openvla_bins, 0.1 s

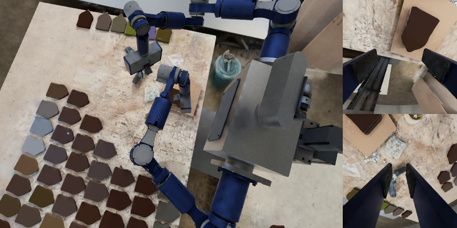R -134 -198 847, -13 26 96, -83 50 -25, 24. L 74 -60 876, 11 20 97, -3 -98 21, 86. Camera 1001, 0 -20 -98

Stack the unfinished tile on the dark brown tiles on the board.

done
